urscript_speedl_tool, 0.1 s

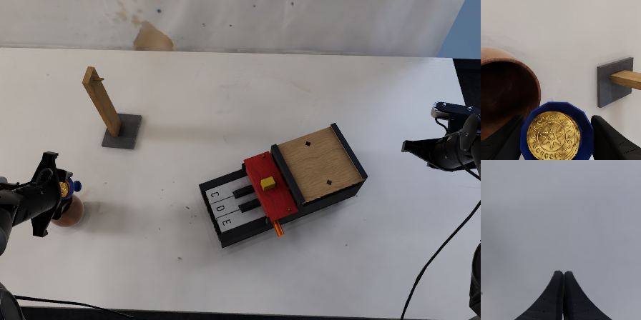R 407 743 382, 9 96 28, 97 -2 -26, 0. L -373 758 329, 5 82 57, 19 -57 80, 50. Camera 875, 0 89 46, 100 0 0

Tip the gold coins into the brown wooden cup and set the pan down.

speedl(in_tool([0.000, 0.000, 0.000, 0.00, 0.00, 0.00]), a=5) # right
rq_move(255) # right
speedl(in_tool([0.006, -0.006, 0.005, -0.03, -0.11, -0.61]), a=5) # left
rq_move(141) # left
